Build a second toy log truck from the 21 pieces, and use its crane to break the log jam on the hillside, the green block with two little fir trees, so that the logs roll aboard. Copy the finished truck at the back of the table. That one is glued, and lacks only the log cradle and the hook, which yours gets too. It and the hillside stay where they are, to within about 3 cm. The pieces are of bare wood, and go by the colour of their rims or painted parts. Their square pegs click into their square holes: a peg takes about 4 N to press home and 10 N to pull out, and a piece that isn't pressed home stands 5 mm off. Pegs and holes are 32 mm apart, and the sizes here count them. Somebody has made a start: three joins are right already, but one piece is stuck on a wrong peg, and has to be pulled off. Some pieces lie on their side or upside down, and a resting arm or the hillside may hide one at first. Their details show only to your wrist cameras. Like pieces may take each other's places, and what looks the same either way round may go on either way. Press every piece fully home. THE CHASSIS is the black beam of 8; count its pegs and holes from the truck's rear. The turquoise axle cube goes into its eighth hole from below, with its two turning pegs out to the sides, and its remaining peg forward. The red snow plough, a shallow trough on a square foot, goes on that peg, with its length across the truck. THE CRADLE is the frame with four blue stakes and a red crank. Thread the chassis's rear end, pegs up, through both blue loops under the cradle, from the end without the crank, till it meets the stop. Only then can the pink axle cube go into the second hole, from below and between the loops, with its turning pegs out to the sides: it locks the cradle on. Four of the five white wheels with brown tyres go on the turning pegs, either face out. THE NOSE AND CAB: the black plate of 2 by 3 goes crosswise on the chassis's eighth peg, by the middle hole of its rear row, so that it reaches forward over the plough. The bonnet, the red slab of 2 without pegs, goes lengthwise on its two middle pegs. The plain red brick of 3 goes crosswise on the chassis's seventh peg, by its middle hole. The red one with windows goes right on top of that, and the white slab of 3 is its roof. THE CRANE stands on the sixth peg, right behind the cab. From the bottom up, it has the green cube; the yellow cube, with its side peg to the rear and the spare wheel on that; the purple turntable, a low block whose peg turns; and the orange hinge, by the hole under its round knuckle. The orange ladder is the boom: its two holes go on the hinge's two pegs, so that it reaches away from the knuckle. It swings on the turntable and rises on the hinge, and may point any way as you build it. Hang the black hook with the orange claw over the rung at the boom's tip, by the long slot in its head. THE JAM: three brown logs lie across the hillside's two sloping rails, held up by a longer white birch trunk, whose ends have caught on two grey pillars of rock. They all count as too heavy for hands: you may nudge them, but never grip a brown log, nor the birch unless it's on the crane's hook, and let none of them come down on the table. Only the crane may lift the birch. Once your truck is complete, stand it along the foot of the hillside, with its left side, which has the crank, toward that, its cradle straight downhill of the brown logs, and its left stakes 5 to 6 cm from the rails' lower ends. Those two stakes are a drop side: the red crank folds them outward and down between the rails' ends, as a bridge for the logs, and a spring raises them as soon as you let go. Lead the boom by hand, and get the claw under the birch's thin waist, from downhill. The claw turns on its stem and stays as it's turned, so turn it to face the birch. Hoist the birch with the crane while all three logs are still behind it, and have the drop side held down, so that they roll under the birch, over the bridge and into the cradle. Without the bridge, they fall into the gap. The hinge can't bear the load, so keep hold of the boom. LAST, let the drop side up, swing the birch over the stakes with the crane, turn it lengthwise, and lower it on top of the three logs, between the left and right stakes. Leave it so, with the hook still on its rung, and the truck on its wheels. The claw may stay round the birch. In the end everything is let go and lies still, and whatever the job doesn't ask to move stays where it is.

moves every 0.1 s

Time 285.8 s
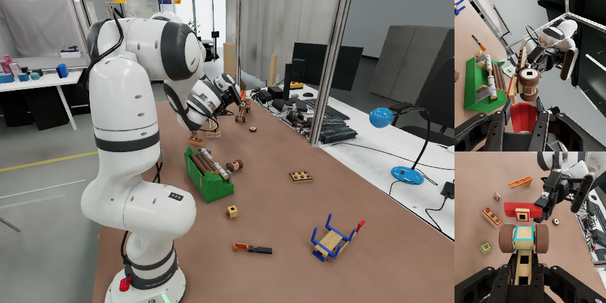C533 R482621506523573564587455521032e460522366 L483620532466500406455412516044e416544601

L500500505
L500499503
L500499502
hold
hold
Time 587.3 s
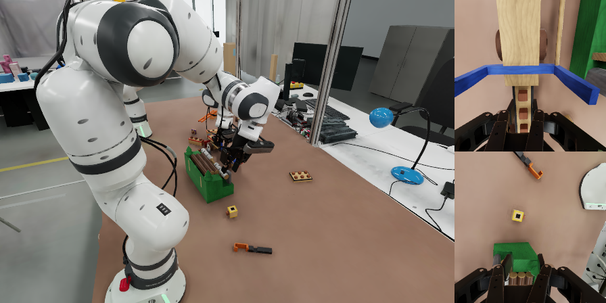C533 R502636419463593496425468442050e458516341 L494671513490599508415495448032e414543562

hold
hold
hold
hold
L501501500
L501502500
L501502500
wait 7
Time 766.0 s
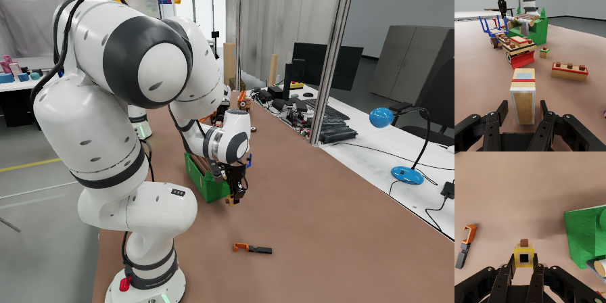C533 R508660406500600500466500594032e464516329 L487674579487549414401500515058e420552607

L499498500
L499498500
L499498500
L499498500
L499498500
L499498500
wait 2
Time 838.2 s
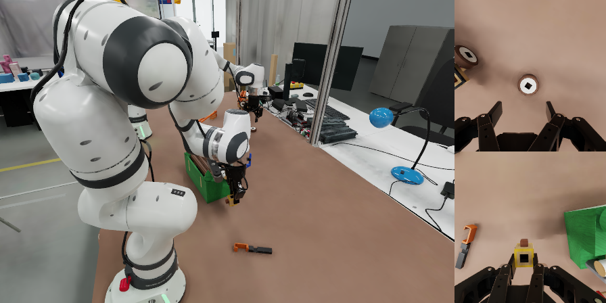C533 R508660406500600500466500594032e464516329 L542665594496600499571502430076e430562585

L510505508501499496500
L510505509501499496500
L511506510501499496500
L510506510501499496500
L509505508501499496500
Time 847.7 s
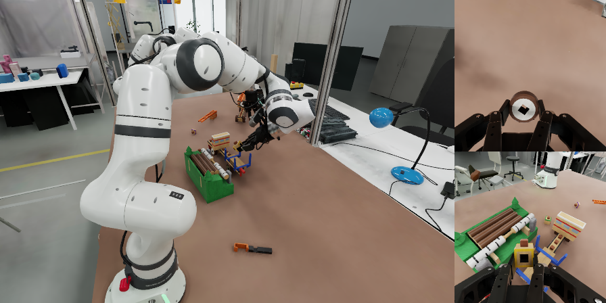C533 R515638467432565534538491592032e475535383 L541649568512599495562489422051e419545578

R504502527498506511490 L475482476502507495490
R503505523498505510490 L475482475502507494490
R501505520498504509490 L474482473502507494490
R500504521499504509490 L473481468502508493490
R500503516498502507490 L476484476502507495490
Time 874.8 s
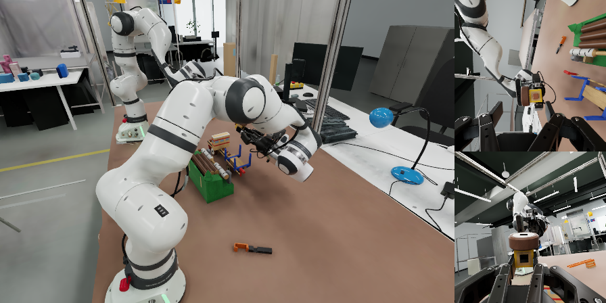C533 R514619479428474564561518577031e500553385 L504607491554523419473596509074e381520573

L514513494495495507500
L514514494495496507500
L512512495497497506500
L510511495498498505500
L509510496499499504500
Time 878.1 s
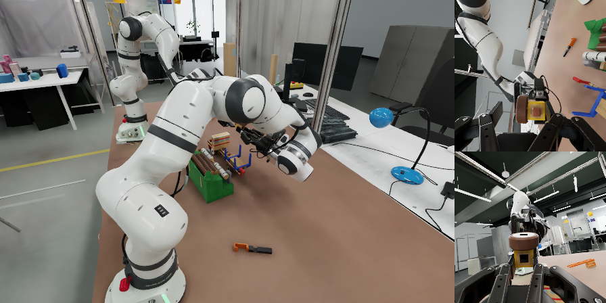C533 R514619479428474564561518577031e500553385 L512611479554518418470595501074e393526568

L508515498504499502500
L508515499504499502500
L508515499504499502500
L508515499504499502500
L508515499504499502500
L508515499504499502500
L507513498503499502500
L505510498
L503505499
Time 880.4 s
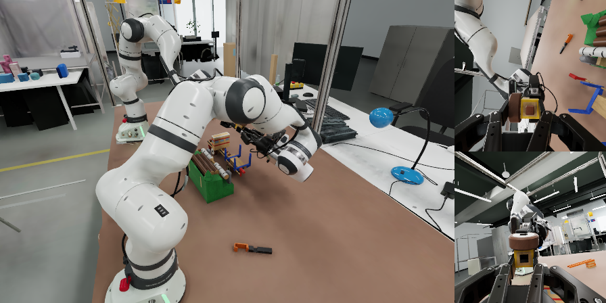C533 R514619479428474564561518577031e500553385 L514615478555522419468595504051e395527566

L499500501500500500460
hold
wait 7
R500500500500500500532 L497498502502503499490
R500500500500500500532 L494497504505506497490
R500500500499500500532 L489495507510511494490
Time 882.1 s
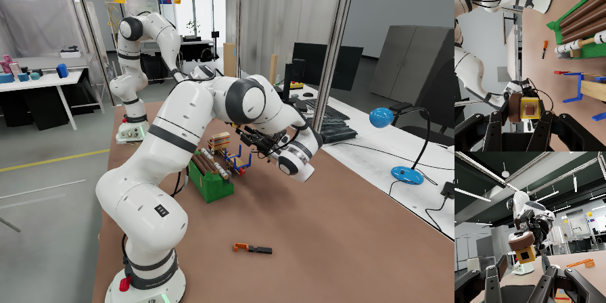C533 R516619478428474564562517577064e500553385 L509615482538535415487594533051e392525568

R520508480 L473499511513521492490
R524511476 L473500511513521493490
R525512475 L472501511513522493490
R524512476 L472501511513522493490
R515510483 L472502511512522493490
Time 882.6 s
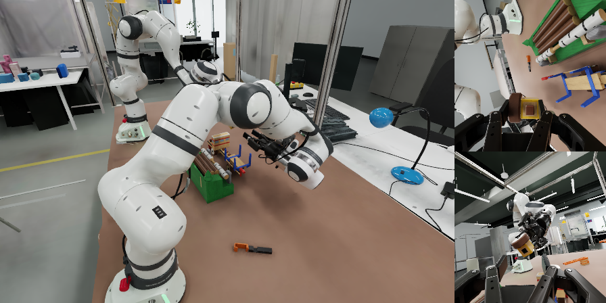C533 R524621471429474565563518576064e504556383 L503616486522549415509585551051e390524570

R507507490 L473503511512522493490
R501505495 L473503511513522492490
R499504497 L474504511513523492490
R498503497 L475504511513523491490
R499503497 L476504511512524491490
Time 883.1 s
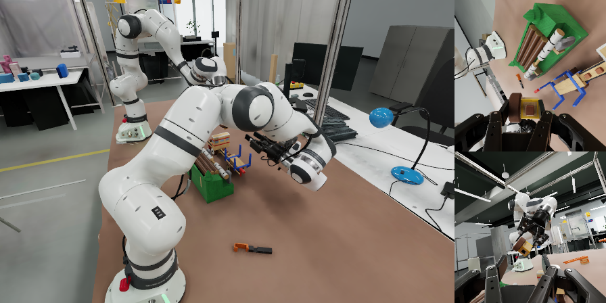C533 R525622470428474565562518576064e506557383 L495619490507562422532573561051e389523571

R499502497 L477505512512524491490
R500502497 L477506512513524492490
R500502497 L477506512513524492490
R500502497 L477506512513524492490
R500502497 L477507512512524492490
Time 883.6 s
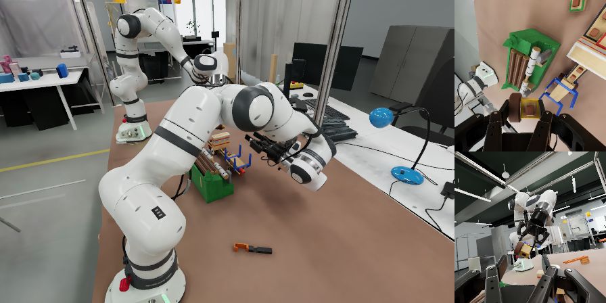C533 R525623470428474564562518576064e506557383 L489622494495575434557557560051e388523572

R500502497 L477508512513524492490
R500501498 L477509512513525492490
L476509512513525492490
L477509512513525492490
L477509513513525493490
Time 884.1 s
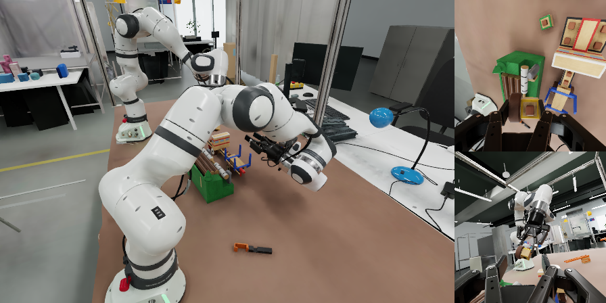C533 R525623469428474564561518577064e506558383 L483627498489585449578539548051e387522571

L476509514513525493490
L476510515513525493490
L476511515513525493490
L474512516513524493490
L473513516513524493490
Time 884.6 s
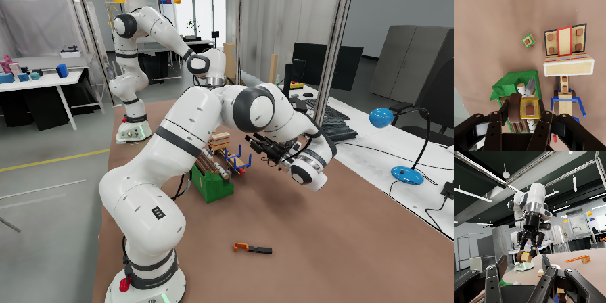C533 R525623469428474564561518577064e506558383 L478631502487594467593523528051e385522570

L472513517513524493490
L473513517513525493490
L475514517513525492490
L476515517513524492490
L477516517513524491490
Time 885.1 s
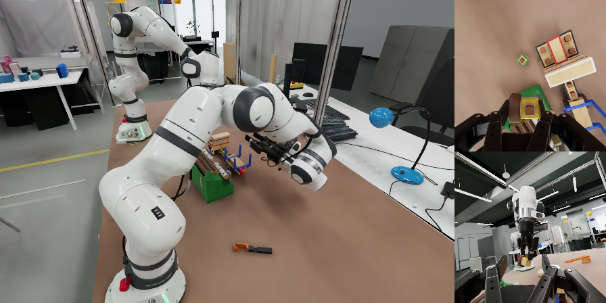C533 R525623469428474564561518577064e506558383 L471637506489598486599512502051e383521569

L477516517513524491490
L478516517513524491490
L478517518513525491490
L478517518513525491490
L478518518513525491490
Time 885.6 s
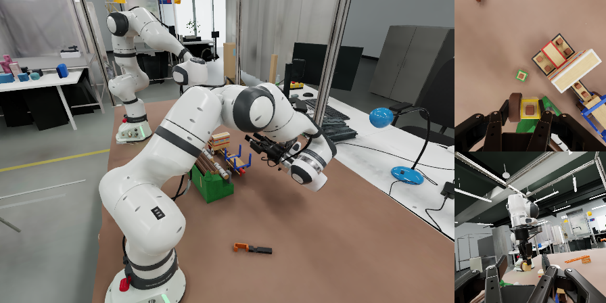C533 R525623469428474564561518577064e506558383 L465643510497600502597504477051e380520569

L479518517512524492490
L480518516511522492490
L483516515510520493490
L485514514509517494490
L488509512507513496490
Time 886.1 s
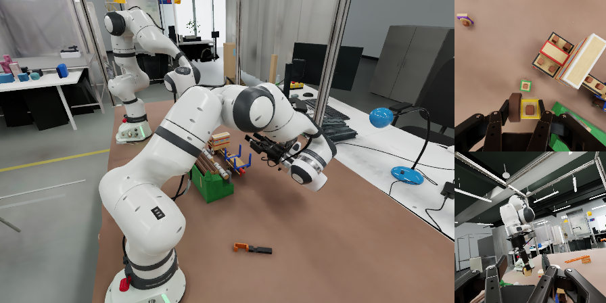C533 R525623469428474564561518577064e506558383 L459651513509598516587500451051e378520568

L490507511505510497490
L492505510504508497490
L493505510504508497490
L493505509504507497490
L492505508504507497490
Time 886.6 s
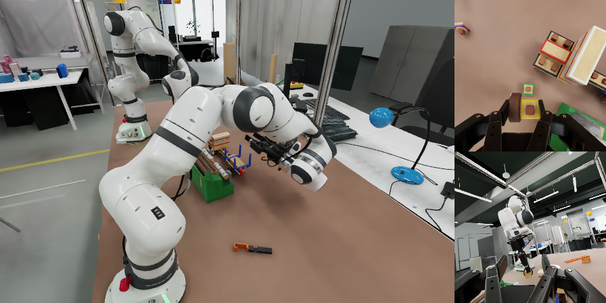C533 R525623469428474564561518577064e506558383 L457654515513597519582500443051e377520568

L492505507504506497490
L494503506503504498490
L495501505502502498490
L497499505
L497499505
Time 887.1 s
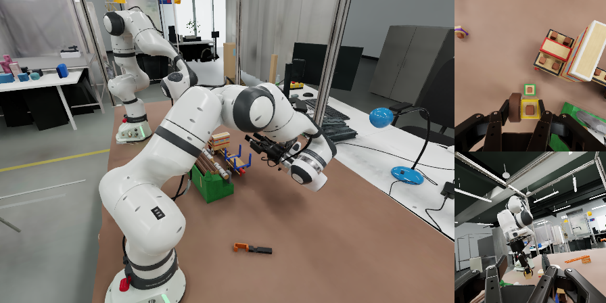C533 R525623469428474564561518577064e506558383 L457655516515597520580501440051e377520568

L497499505
L497499505
L497498505
L497498505
L497498504
L497498504
L498499504
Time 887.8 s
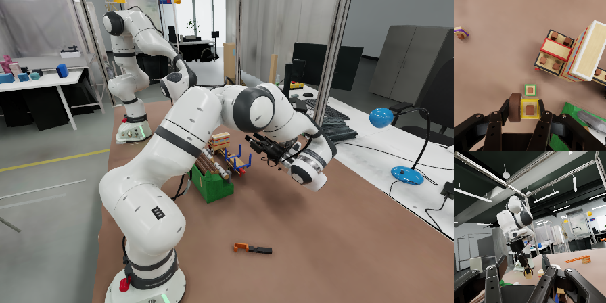C533 R525623469428474564561518577064e506558383 L456655516515597521580500439051e377519568

L498499504
L499499504
L500499503
L500499503
L500499503
L500499503
L500499503
L500499503
L500499503
L500499502
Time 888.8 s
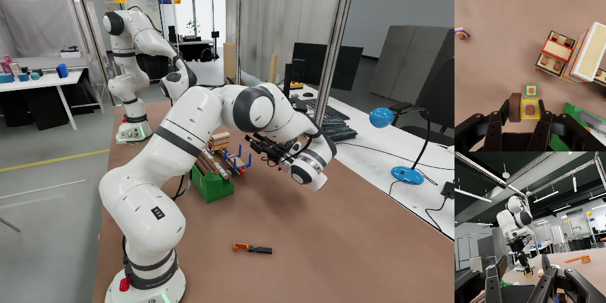C533 R525623469428474564561518577064e506558383 L456655516516596521580500440051e376519568

hold
hold
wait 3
L502506503
L505511506
L508516508501501500490
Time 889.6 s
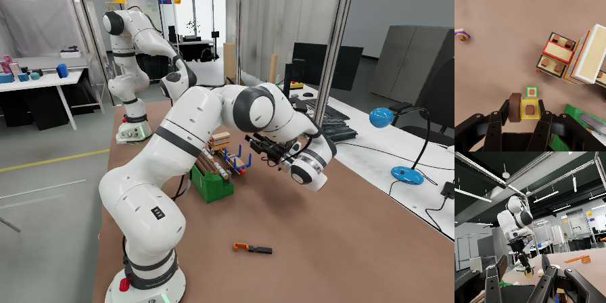C533 R525623469428474564561518577064e506558383 L456655518517596521580500440051e376519569

L509520509
L509520506
L509520505
L509518504
L509515503
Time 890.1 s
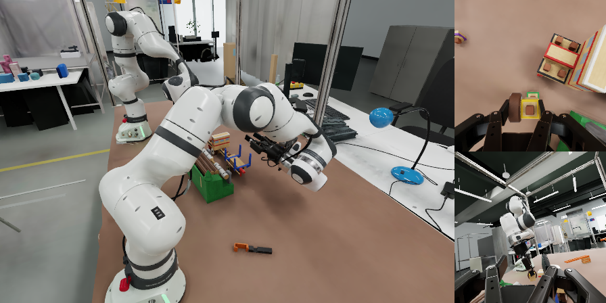C533 R525623469428474564561518577064e506558383 L458660521517596522579500439051e379520568

L508513502500500500490
L508512502
L506512501
L505512500
L505512500
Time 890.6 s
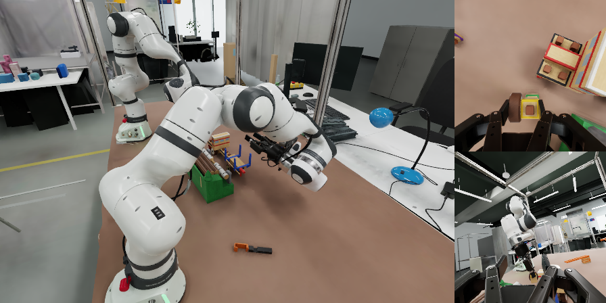C533 R525623469428474564561518577064e506558383 L459662521517596522579500439051e381521567

L505511500
L505511500
L505510500
L505509500
L505508500
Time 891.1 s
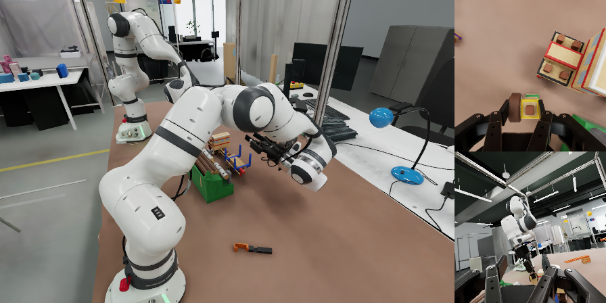C533 R525623469428474564561518577064e506558383 L459663521517596522579500439051e382521567

L505507500
L504506499
L504504498
L503501497
L503499496
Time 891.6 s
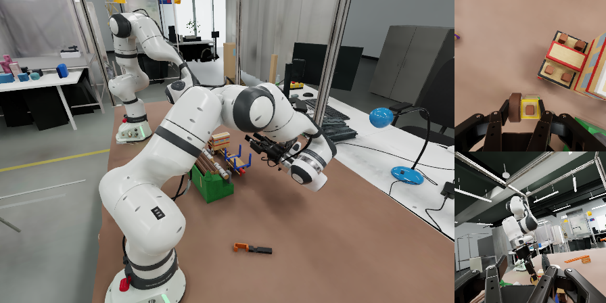C533 R525623469428474564561518577064e506558383 L459666522517596522579500439051e383522566

L502498496
L502498496
L502499496
L502499496
L502499497
L502499497
L502499497
L502499496
L502499496
L502499497
L501500498
L501500498
L501500498
L501499498
L501499498
L501499498
L501499498
L501499498
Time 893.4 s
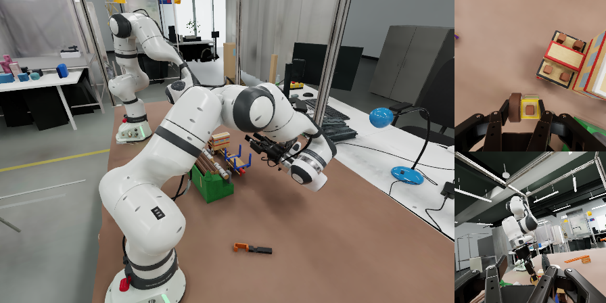C533 R525623469428474564561518577064e506558383 L460666522517596521579500439051e384522566

L501499498
hold
hold
hold
hold
hold
L499500502
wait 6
L499501501
L499502500
hold
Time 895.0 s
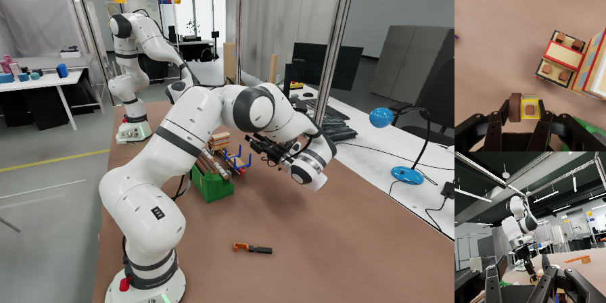C533 R525623469428474564561518577064e506558383 L460666521517596522579500439051e384522566

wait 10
L501501500
L501502500
L501502500
L501502499
hold
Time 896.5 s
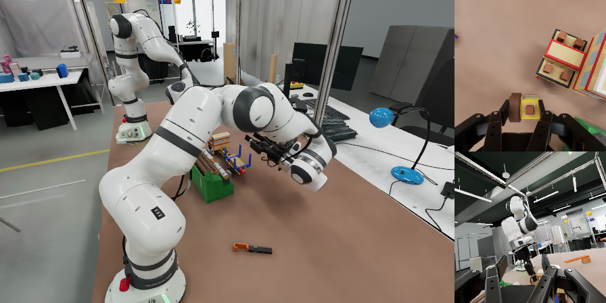C533 R525623469428474564561518577064e506558383 L460666521517596522579500439051e384522565

hold
hold
hold
L501502499
L501503499
L500503500
L500502499
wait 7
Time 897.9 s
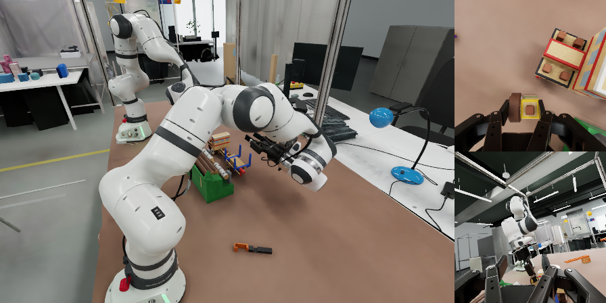C533 R525623469428474564561518577064e506558383 L460667521517596522579500439051e385523565

hold
hold
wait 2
L500502502
L498505502
L498506502
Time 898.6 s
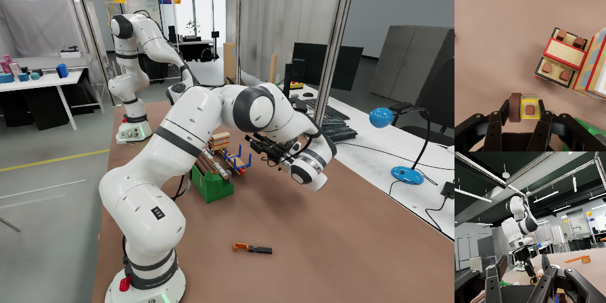C533 R525623469428474564561518577064e506558383 L460668521517596522579500439051e385523565

L496508502
L495509503501500501490
L495509503
L494512503
L494514504
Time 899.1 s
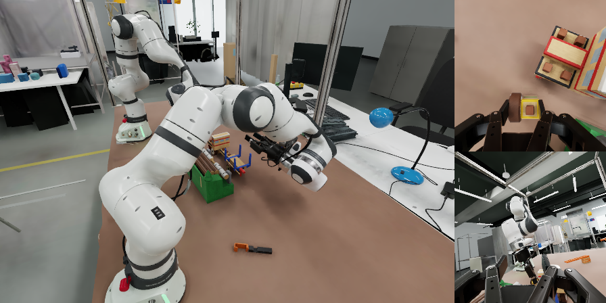C533 R525623469428474564561518577064e506558383 L460669521518596522579500439051e386523564

L494513504
L494512504
L494510503
L494510503
L494510503
L494510503
L494510503
L494510503
L494510503
L494510503
L494510503
L494510503
L494510503
L494510503
L494510503
L494510503
L497505502500499502533
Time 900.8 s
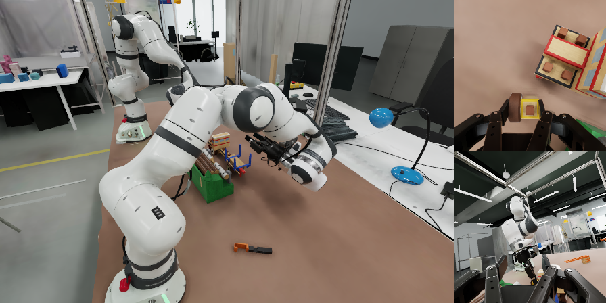C533 R525623469428474564561518577064e506558383 L460670521518596522579500439051e387524564

L500500500500499502533
L500500500500499502533
L500499500500499502524
L500494498500499502515
L500489497500499502505
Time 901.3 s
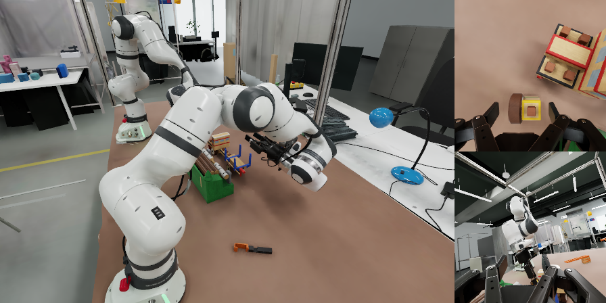C533 R525623469428474564561518577064e506558383 L460671522517596523579500439084e387524564

L499482495
L497476494
L493467494
L490459493
L489456493
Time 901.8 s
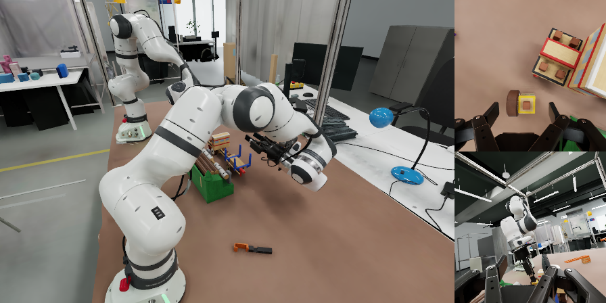C533 R525623469428474564561518577064e506558383 L460665519517596522580499440084e384523565

L488457494
L489467497
L490478500
L490486502501501503500
L490490502501501503500
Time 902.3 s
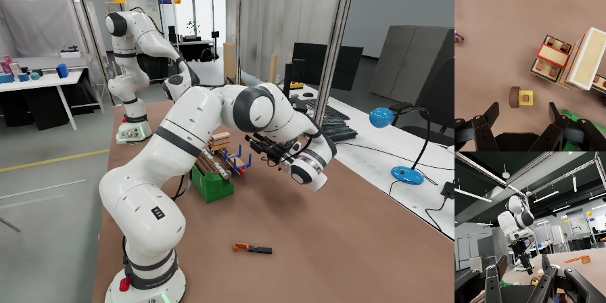C533 R525623469428474564561518577064e506558383 L460657517518596522580499440084e379520567

L490491502501501503500
L490491502501501503500
L490491502501501503500
L490491502501501503500
L490491502501501503500
L492492502
L495493502
L497496503
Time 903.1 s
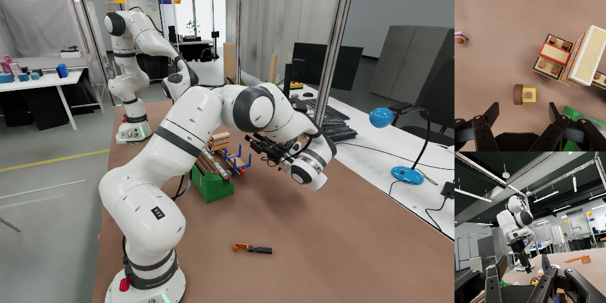C533 R525623469428474564561518577064e506558383 L458655517516596523579501439084e378520568

L498499503
L498500503
L499500503
L499500503
L499500503
L499500503
L499500503
L499500502
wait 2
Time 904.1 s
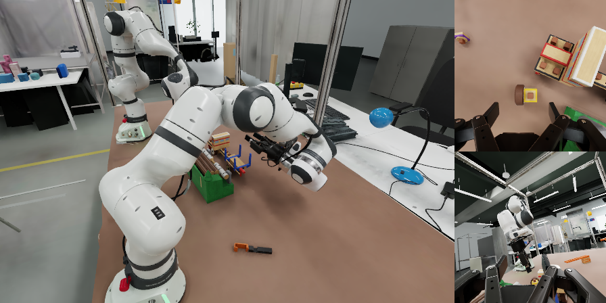C533 R525623469428474564561518577064e506558383 L458655518516596523579501439084e377520568

hold
hold
R500500500500500500492 L499497503501503502472
R500500500500500500492 L499495506502506504472
R500500500500500500493 L497491511504512506475
L497488514506517508485
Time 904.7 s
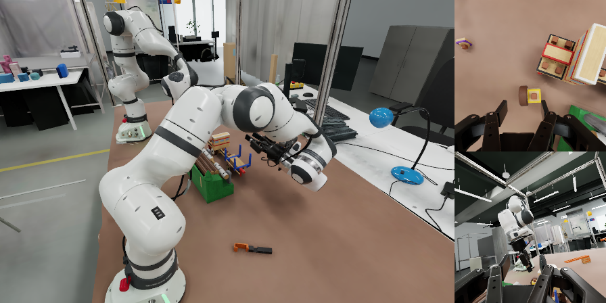C533 R525623469428474564561518577056e506558383 L456654520513596524574507433058e376519569

L497488516506521510495
L496489516507522510500
L497491516507522511500
L497493516507523511500
L498495515507523511500
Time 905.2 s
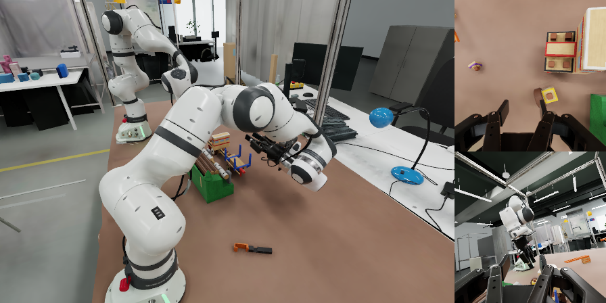C533 R525623469428474564561518577056e506558383 L454651527508595529554521418055e374518571

L499496515507523511500
L499497516507522511500
L500497516507522511500
L500497516507523510500
L501497516507523510500
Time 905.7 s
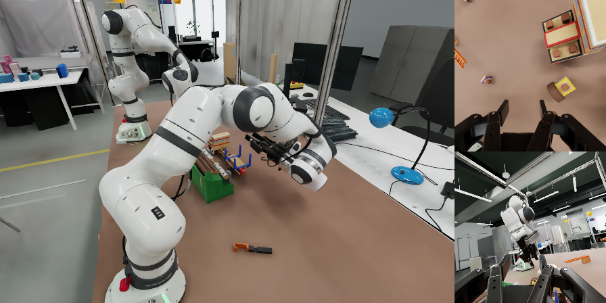C533 R525623469428474564561518577056e506558383 L451650534503593536521535409055e373518571

L502498517508524510500
L502498519508524509500
L503499520509524509500
L503500521509524509500
L502501522509525509500
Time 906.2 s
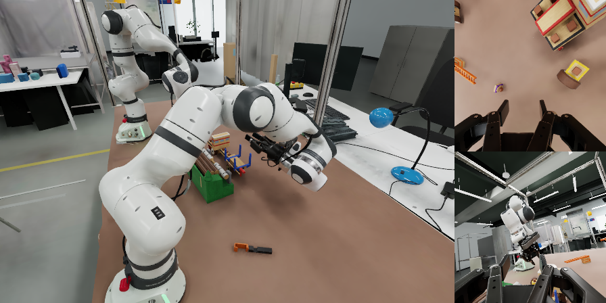C533 R525623469428474564561518577056e506557382 L449650540501590543489543410055e373518571

L502502522509525509500
R496491503499500498500 L501502522509525509500
R492481506497499495500 L501502521509525509500
R485471511493499490500 L502502520508524509500
R478464515490498486500 L502502519508523508500
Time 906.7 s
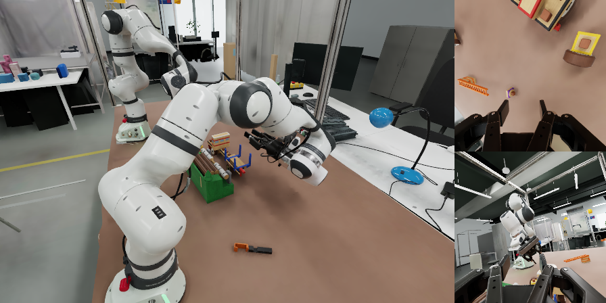C533 R523619472426480564562517577056e503553382 L447651547502586551458547422055e373518571

R478466512490498488500 L503501516506518506500
R474469514488498486500 L502501517507519506500
R471477515486499484500 L502501518507521507500
R468484517485499482500 L502502520508524508500
R466486519485499480500 L501503521508525509500
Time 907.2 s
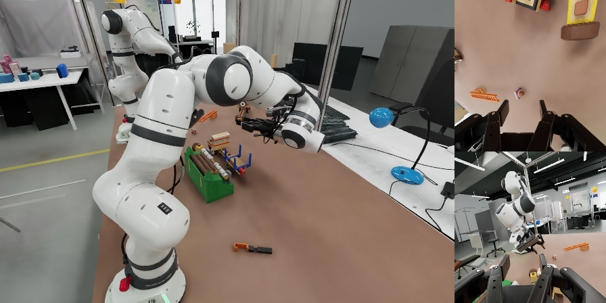C533 R514610480422506563563514576056e489538378 L445653553505583556435546439055e373518572

R465490519484498480500 L501504521508525509500
R466493519484498480500 L501504520508525509500
R468498518484498480500 L501505520508525509500
R469501519484498480500 L502506519507526509500
R470506519485498480500 L502507518507526509500
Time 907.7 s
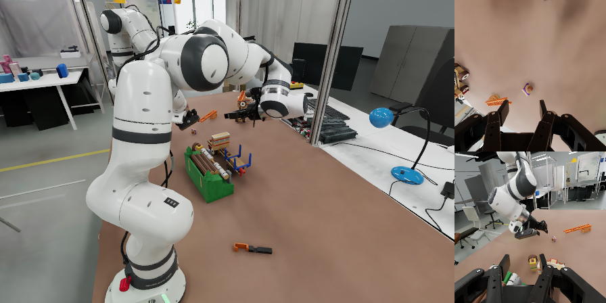C533 R501608489426539556564512576056e476529374 L443654561510577563415540465055e371518572

R470509520485498480500 L502509516506526509500
R470513521485498480500 L502510515505526509500
R470515522484498480500 L502511515505526510500
R470518524484498479500 L502512515505527510500
R472519526485498479500 L502512515505527510500
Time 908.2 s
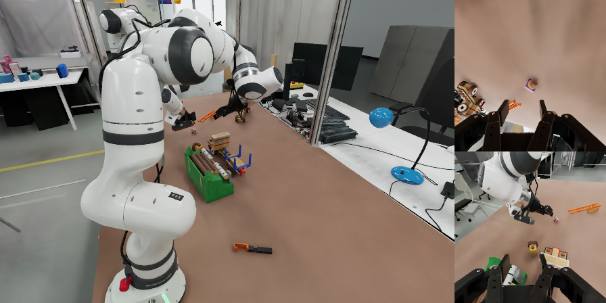C533 R489613495439567543564509576056e467526373 L442657568518573566404528495055e370517573

R473523528485498479500 L501513515505526510500
R473526529485499479500 L500514515505526510500
R475531530485499480500 L500514514504526510500
R476535532485499480500 L500515514504525511500
R485531528488499485500 L501512509502519508500
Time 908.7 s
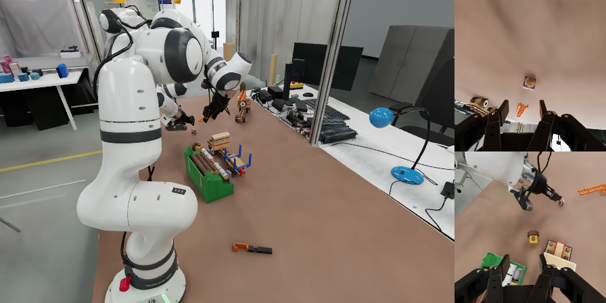C533 R476621502458586528563506577056e460527377 L440662575527570566404514524055e369517574

R487534528489499485500 L502513508502518508500
R488537528488499485500 L502515508502519508500
R490533526489500486500 L502515506502518507500
R487537528489500486500 L501515505501515507500
R485540529489500485500 L501515503501513506500
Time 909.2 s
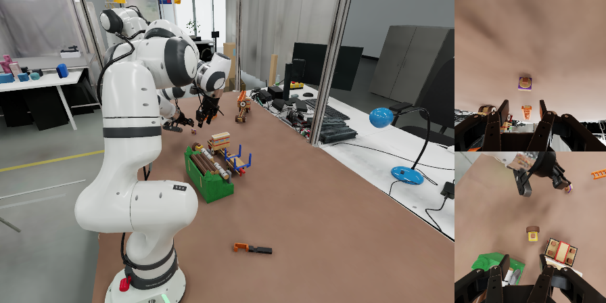C533 R470631508473595516562505578056e455533386 L439665579533569564409505541055e369517575

R487540527490500485500 L503515501500511505500
R487545526490500486500 L503514500499510504500
R490545524490500487500 L503514499499508504500
R493544522491500488500 L502513498499506504500
R496539519491500489500 L503513497499505504500
